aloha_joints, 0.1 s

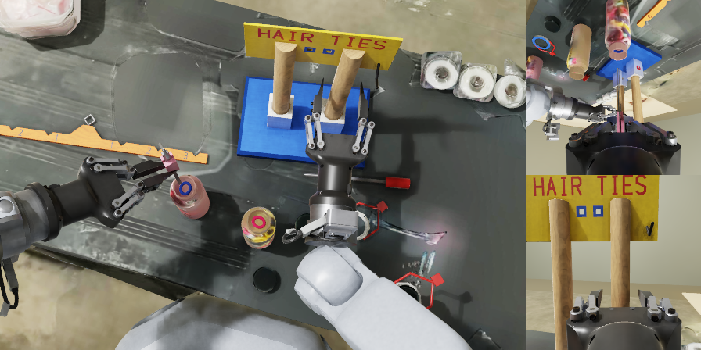R joints -43 67 -47 68 29 38 46, 532 -50 212, 99 16 1, 16 -99 -1, 57. L joints 93 -87 -52 -120 -166 -13 -68, 326 152 287, 59 -61 -53, 71 70 -1, 11. Camera 165 -23 1134, 21 6 -98, 26 -97 0
[1.625, -1.524, -0.913, -2.091, -2.893, -0.234, -1.179, 0.12, -0.746, 1.173, -0.821, 1.189, 0.505, 0.655, 0.798, 0.64]

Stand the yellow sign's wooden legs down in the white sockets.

[1.625, -1.524, -0.913, -2.091, -2.893, -0.234, -1.179, 0.00, -0.750, 1.173, -0.823, 1.188, 0.504, 0.659, 0.799, 0.65]
